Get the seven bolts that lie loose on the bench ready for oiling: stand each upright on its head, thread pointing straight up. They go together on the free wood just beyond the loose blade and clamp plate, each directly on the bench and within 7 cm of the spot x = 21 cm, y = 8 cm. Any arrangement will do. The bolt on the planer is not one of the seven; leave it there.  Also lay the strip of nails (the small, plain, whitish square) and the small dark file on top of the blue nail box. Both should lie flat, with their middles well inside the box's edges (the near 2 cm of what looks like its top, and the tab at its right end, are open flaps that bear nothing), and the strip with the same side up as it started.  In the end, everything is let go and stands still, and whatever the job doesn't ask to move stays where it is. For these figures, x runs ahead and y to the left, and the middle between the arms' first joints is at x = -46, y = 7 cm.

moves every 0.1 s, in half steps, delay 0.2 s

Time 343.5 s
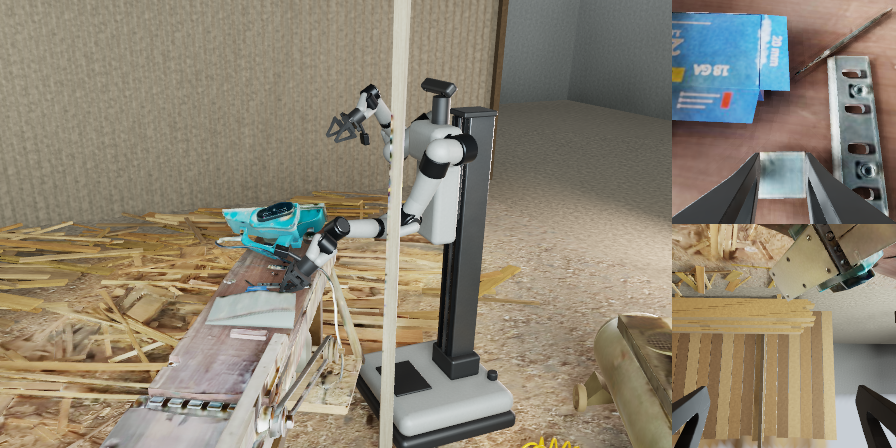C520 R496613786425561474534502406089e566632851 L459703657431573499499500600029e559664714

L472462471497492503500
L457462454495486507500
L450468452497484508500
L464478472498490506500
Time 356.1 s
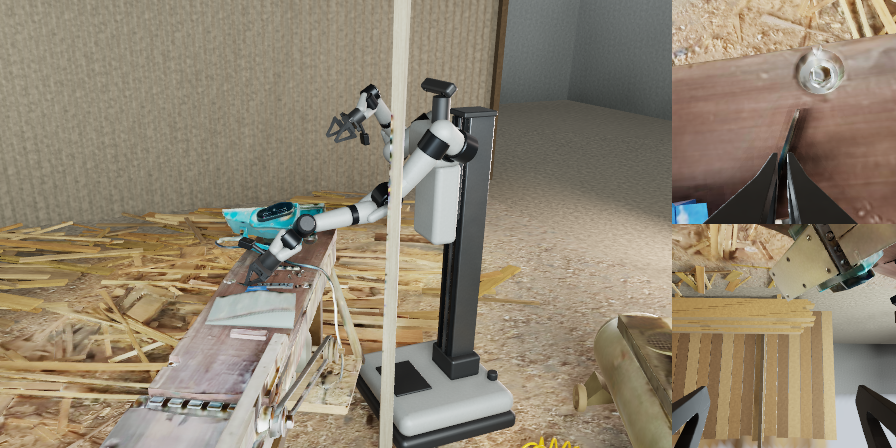C520 R496613786425561474534502406089e566632851 L432702669433574508521508597006e542643702

L501466492500496500500
L503458475497492501500
L506454453494486504500
L506458449492486504500
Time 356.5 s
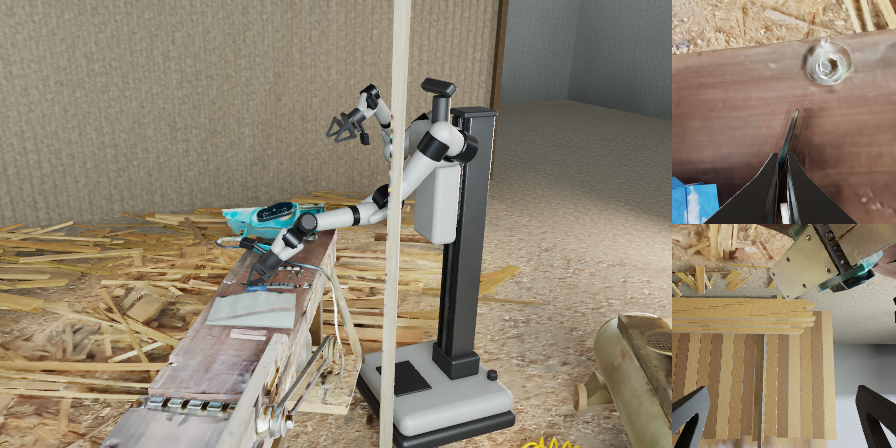C520 R496613786425561474534502406089e566632851 L434700665434575505516508598006e543645703

L504474467495492502500
L502478467495492502500
L503478456494488504500
L503478456494488504500
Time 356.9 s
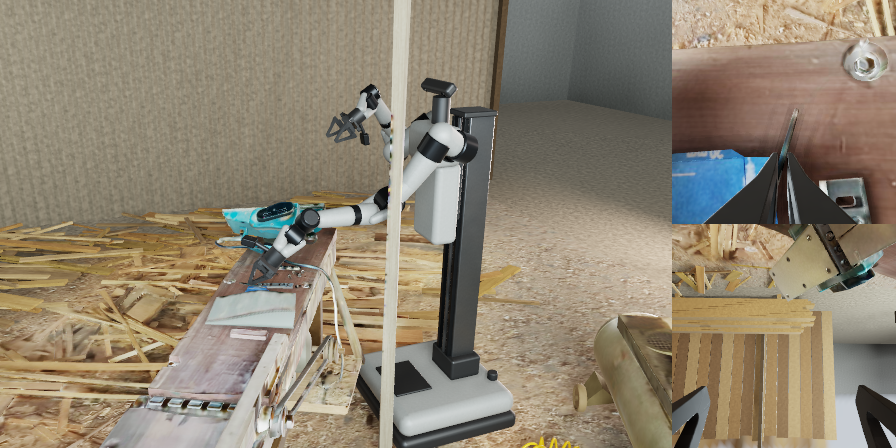C520 R496613786425561474534502406089e566632851 L437697658433574497508511599006e544646703

L500478466495492502500
L496478471495494502506
L494478475494494504500
L495486483497496503506
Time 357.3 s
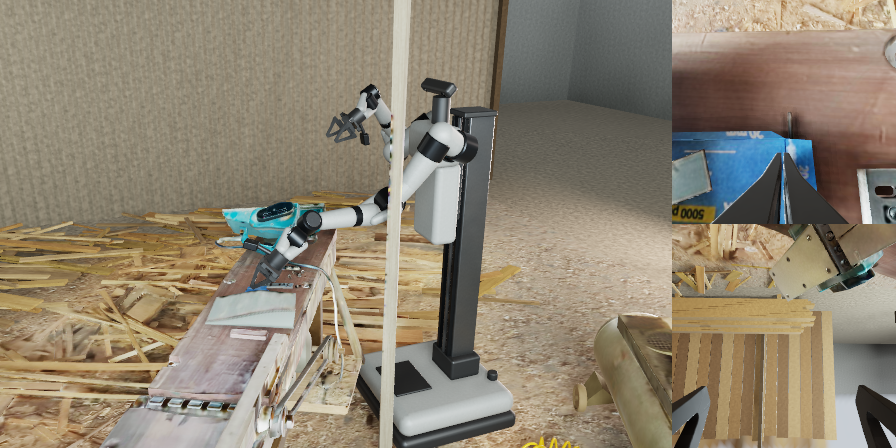C520 R496613786425561474534502406089e566632851 L438696650433574490501514599000e544646702

L500500500500500500500
L500500500
L494490500
L494488500
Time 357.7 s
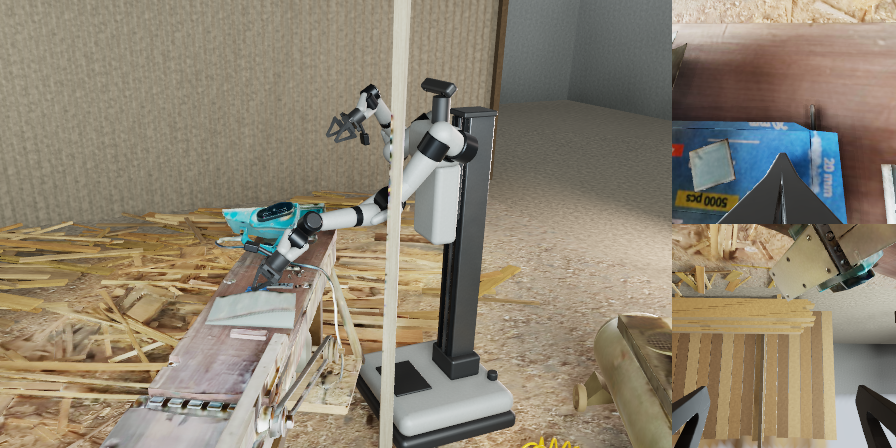C520 R496613786425561474534502406089e566632851 L440698649434574489500514599000e544646701

L494488500
L494488500
L494488500
L496474499499500502514
L503462499499500502512
L519468507504498501509
L532480516508498503500
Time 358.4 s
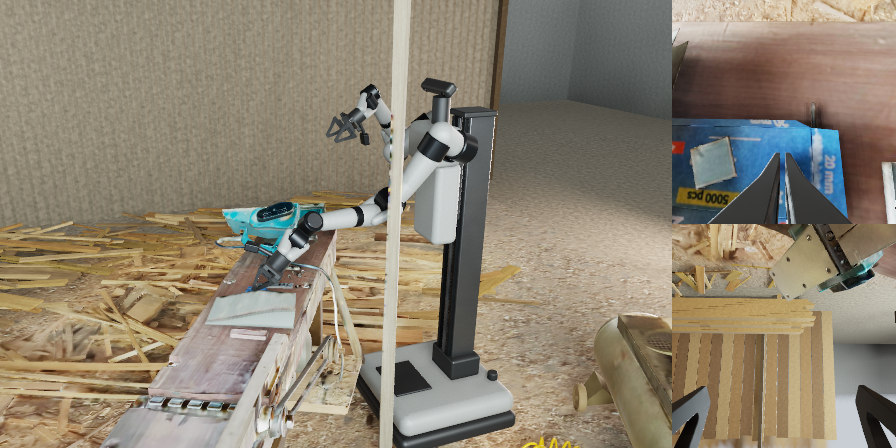C520 R496613786425561474534502406089e566632851 L441694648434574489499514599012e546649703

L543504522511496500500
L539514523511496500500
L528506521508498501500
L515496516
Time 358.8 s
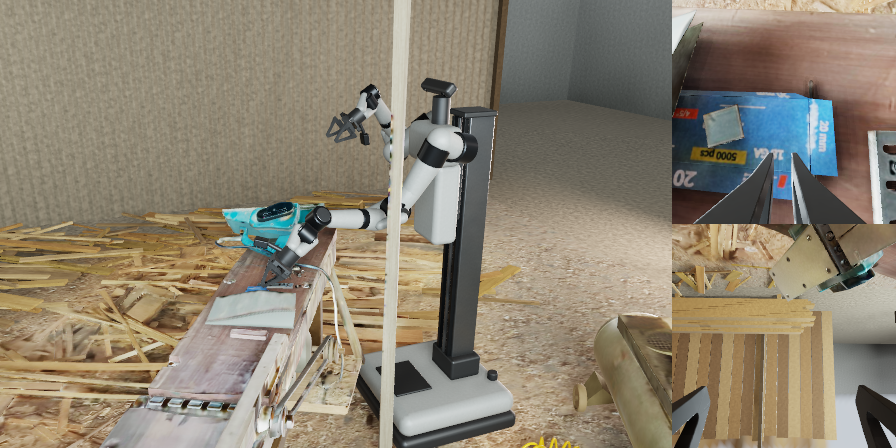C520 R496613786425561474534502406089e566632851 L450695650434575491496508600012e551655706

L507498515504500501500
L505502515
L503504514506500502500
L501502513
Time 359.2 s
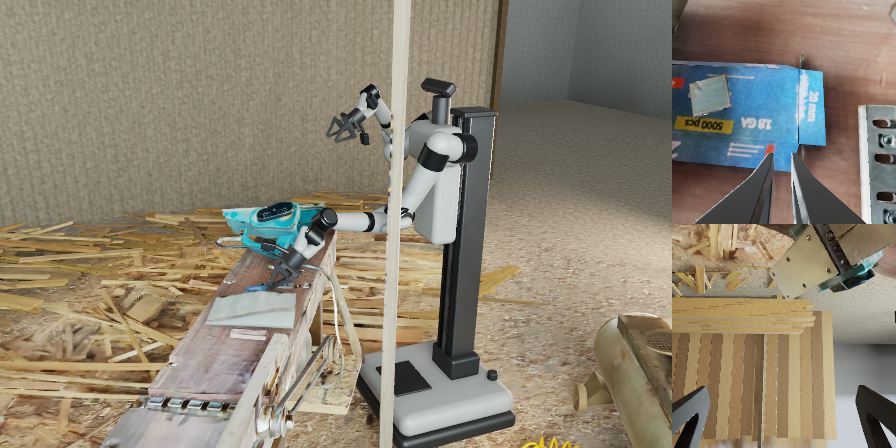C520 R496613786425561474534502406089e566632851 L453697652434575492495506600012e554658708

L501498513
L502498511504500501500
L499498515
L495492513
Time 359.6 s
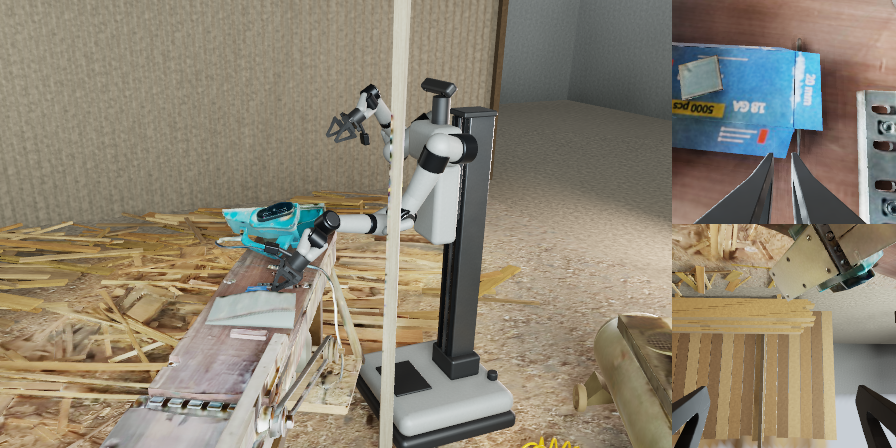C520 R496613786425561474534502406089e566632851 L455700652435575493494505600012e555660709

L492488510
L490488509
L491488507
L491486507
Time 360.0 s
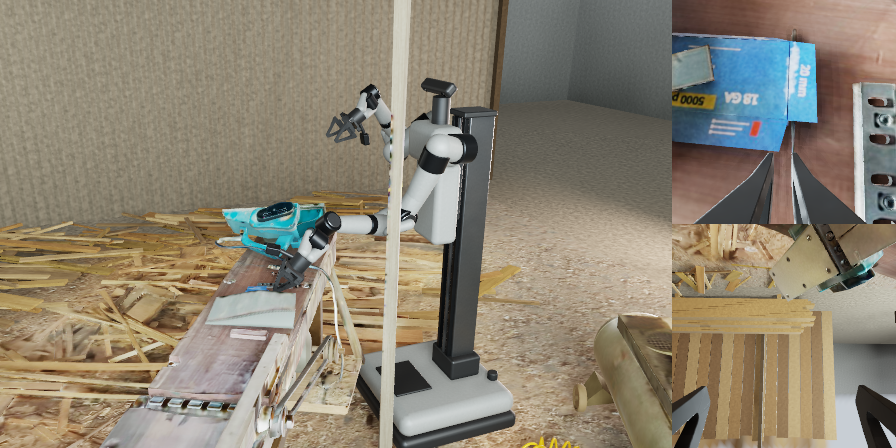C520 R496613786425561474534502406089e566632851 L455700653435576493494504600012e555660710

L491488507
L493490506
L495492502
L497494501
hold
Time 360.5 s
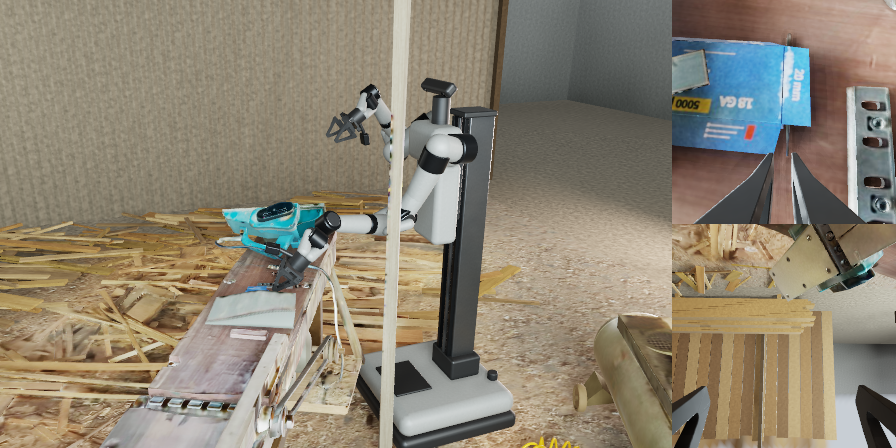C520 R496613786425561474534502406089e566632851 L454699654434575494495503600012e555660710

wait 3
L496502500503500503500
L489506502504502506500
L487508501504502506500
L487512500504500506500
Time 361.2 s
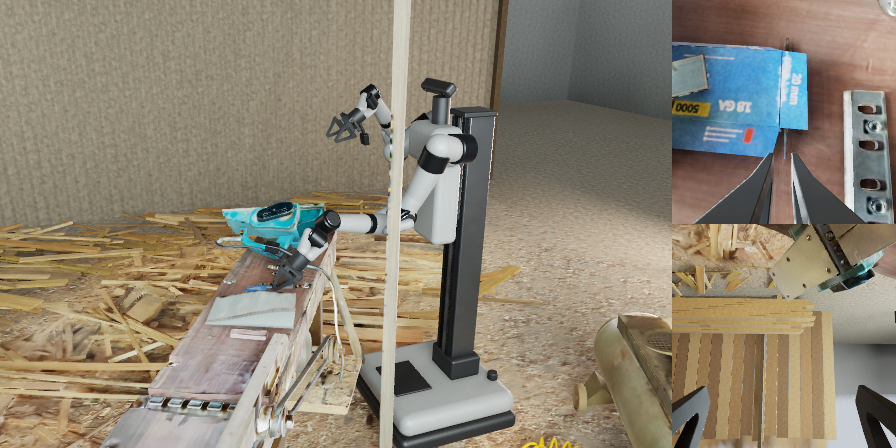C520 R496613786425561474534502406089e566632851 L453698654433574495496502600012e555660710

L490510498
L492512497
L492512497
L495512496
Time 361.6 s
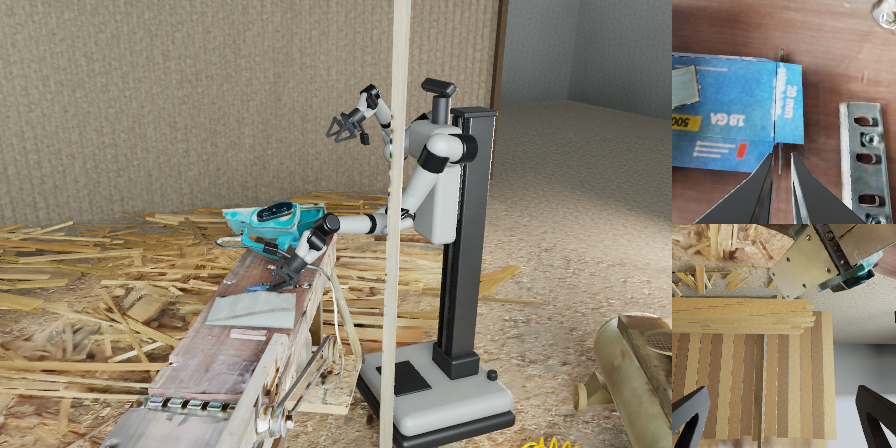C520 R496613786425561474534502406089e566632851 L451700655431572497496500600012e554659710

L496512494
L493512495
L497512497
L500512496
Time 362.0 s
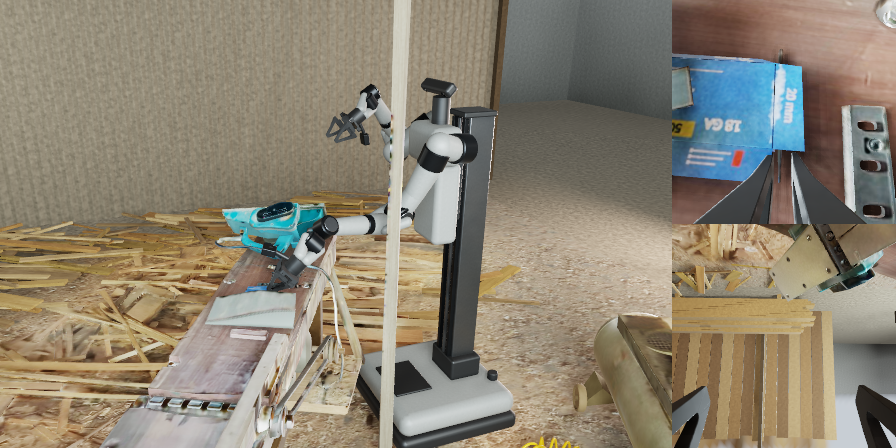C520 R496613786425561474534502406089e566632851 L450702655431572497496500600012e553658710

L500512496
L500512496
L500500500
L500500500
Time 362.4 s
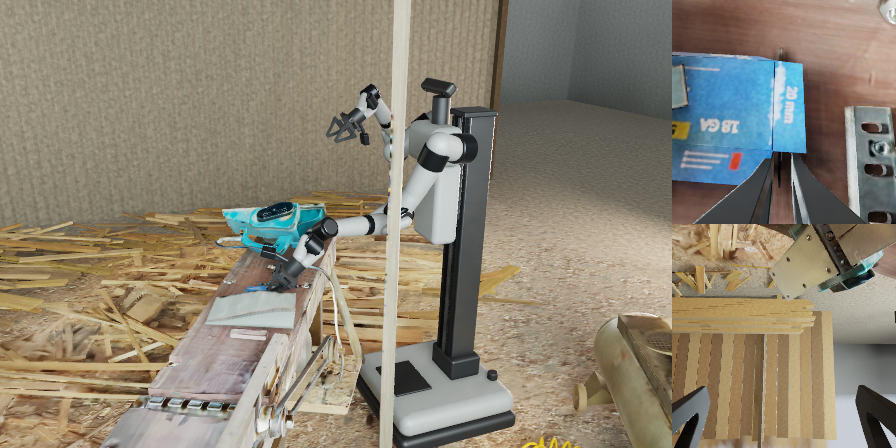C520 R496613786425561474534502406089e566632851 L450703655431572497496500600012e552658710

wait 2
L501504498
L503508499
L503508497
L503506499
L501504498
L501504498
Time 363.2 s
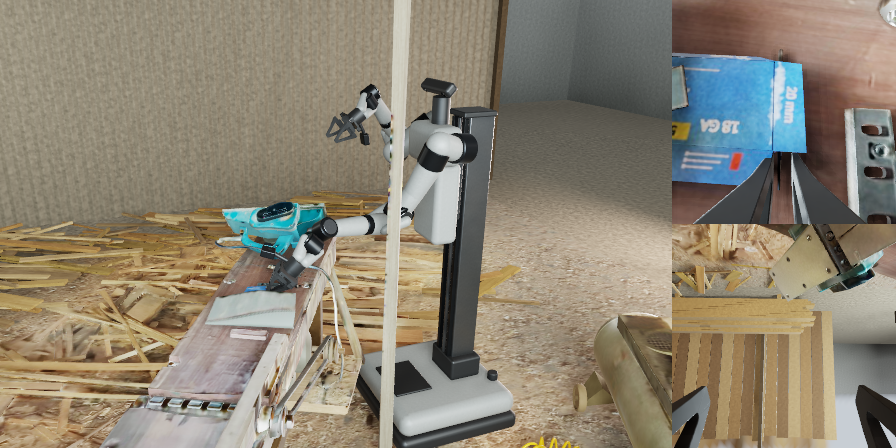C520 R496613786425561474534502406089e566632851 L449703655431572497496500600012e552658710

hold
hold
hold
hold
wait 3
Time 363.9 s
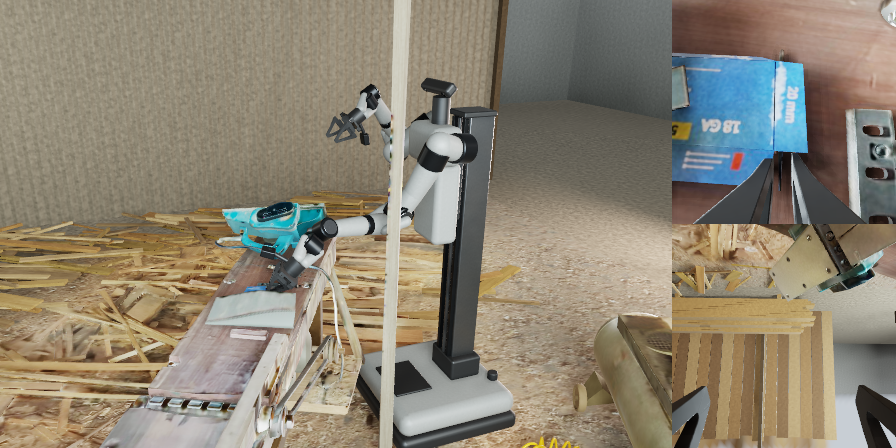C520 R496613786425561474534502406089e566632851 L449703655430572497496501600012e552658710

L502502501500502500495
L502502501500502500495
L501502503500502500495
hold
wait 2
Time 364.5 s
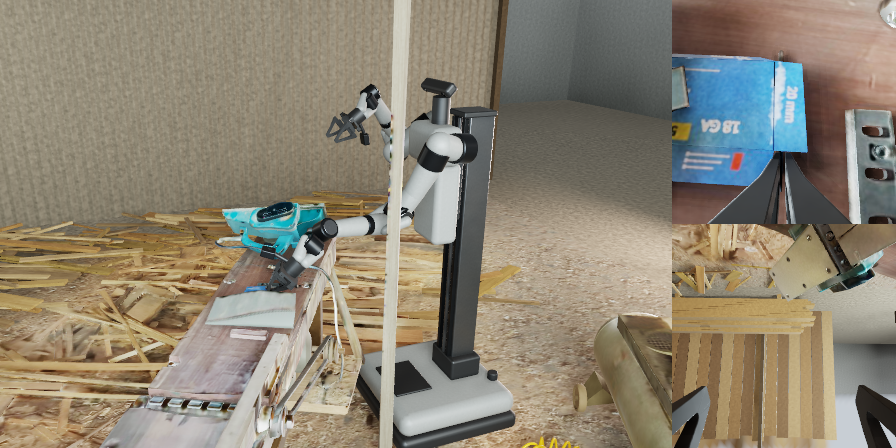C520 R496613786425561474534502406089e566632851 L449703655430571497496501600003e553658710

L503502499501500498506
hold
L504496501
L505492504
L510496514
L510494519
L508494520
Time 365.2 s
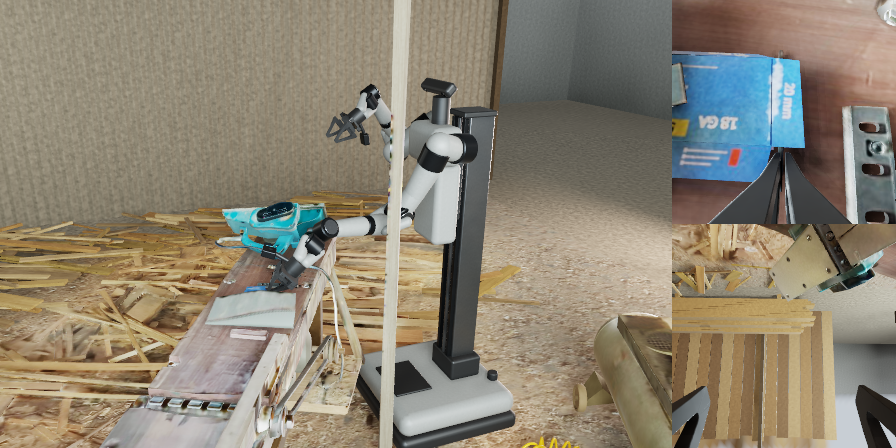C520 R496613786425561474534502406089e566632851 L450703656431572497496500600003e553659710

L503494514
L501492515
L500488517
L498486518
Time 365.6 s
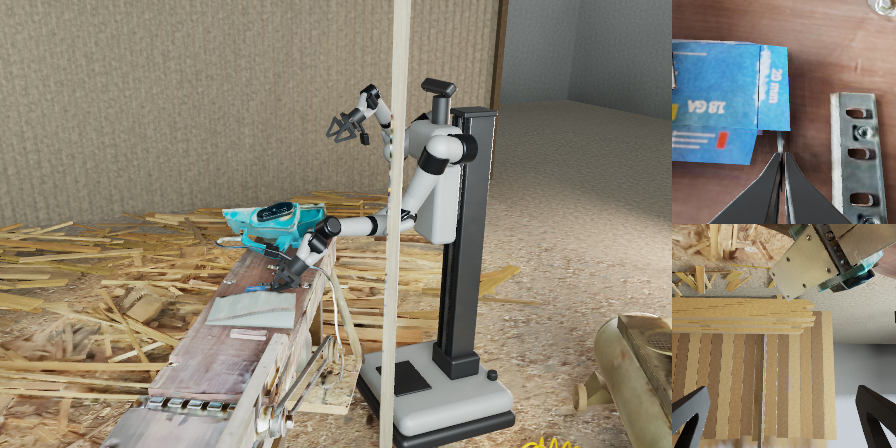C520 R496613786425561474534502406089e566632851 L453703658431573497496500600003e556661713

L496484516
L496486511e505504498
L495488507e504502495
L496490499
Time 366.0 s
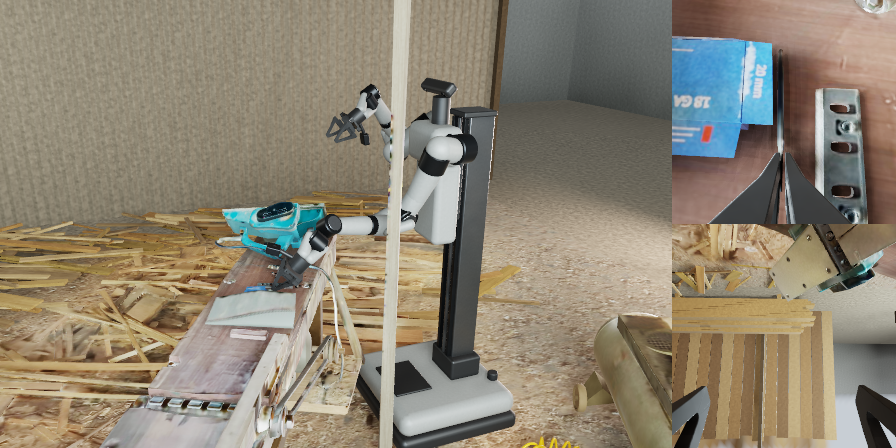C520 R496613786425561474534502406089e566632851 L453702661432573498497500600003e556662713

L497490497
L496490499
L494490498
L494492500
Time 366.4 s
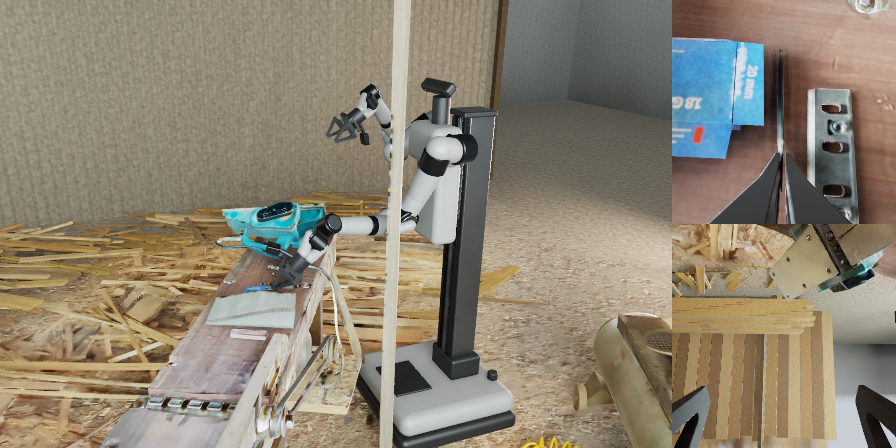C520 R496613786425561474534502406089e566632851 L453702661432573498497500600003e557662713

L497496501
hold
L498496499
L497496501
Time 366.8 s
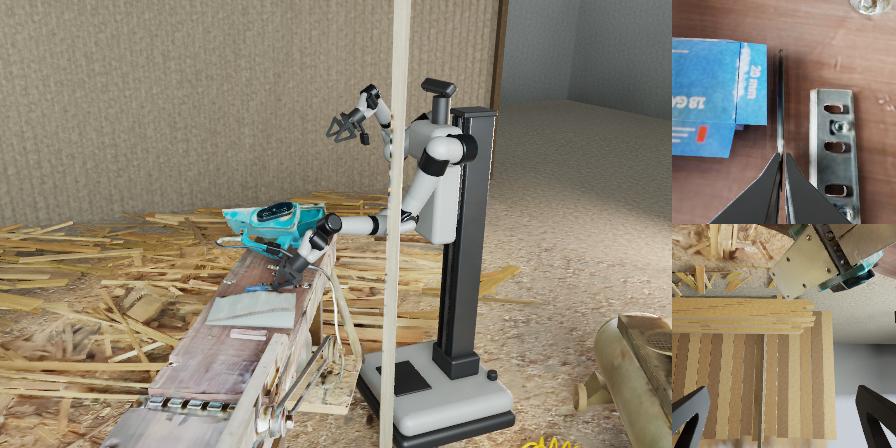C520 R496613786425561474534502406089e566632851 L453702661431573498497500600003e556662713

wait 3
L496474499
L494450498
L490442486
L494454475
L495482456
L495500443
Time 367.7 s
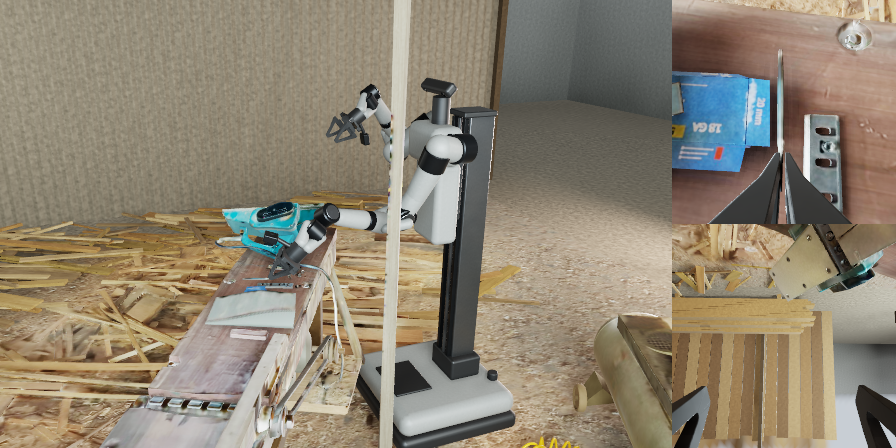C520 R496613786425561474534502406089e566632851 L450691660430571499497499600003e554659711

L492504457
L491506471
L493510474
L496514471
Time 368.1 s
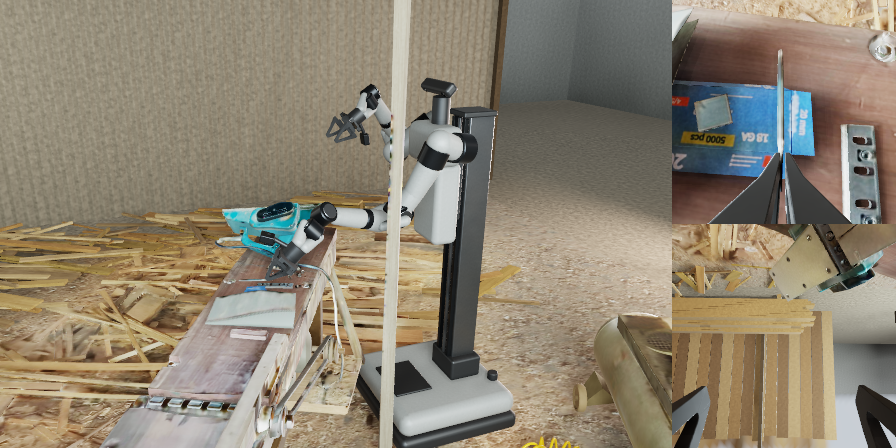C520 R496613786425561474534502406089e566632851 L449690651431572498496500600003e551656706

L499514474
L499508480
L499512485
L500516487
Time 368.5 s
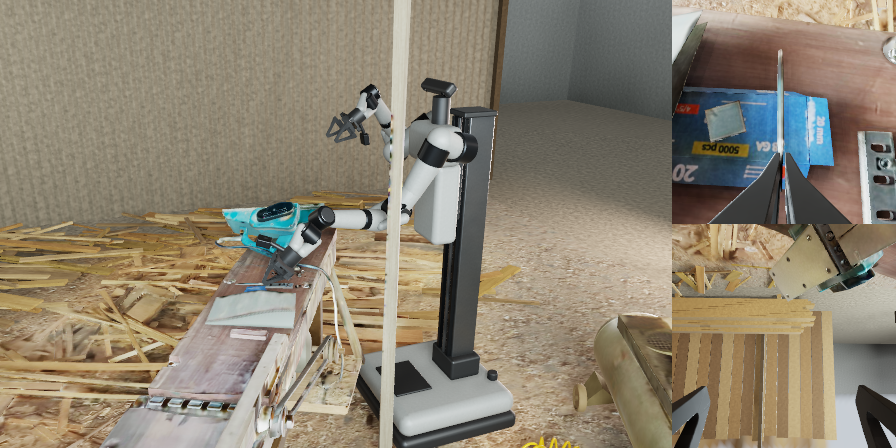C520 R496613786425561474534502406089e566632851 L448691648431572498496499600003e550653703

L503520486
L504520484
L504514489
L505508493
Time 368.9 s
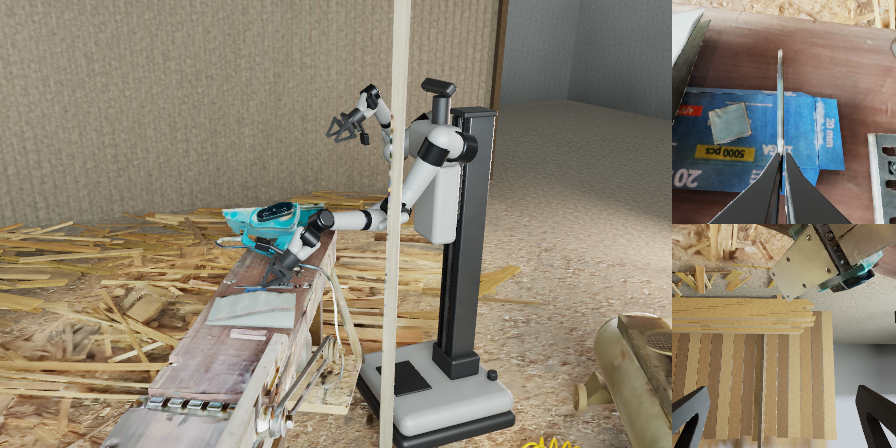C520 R496613786425561474534502406089e566632851 L447694646431572498496499600003e549652702

L505506493
L505506493
L504506495
L505506493
L504506495
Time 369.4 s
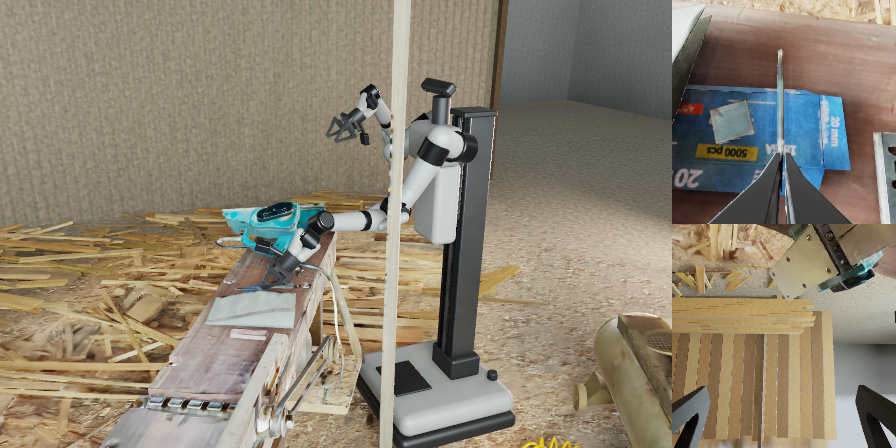C520 R496613786425561474534502406089e566632851 L447694646431572498497500600003e549652702

L503506497
hold
hold
hold
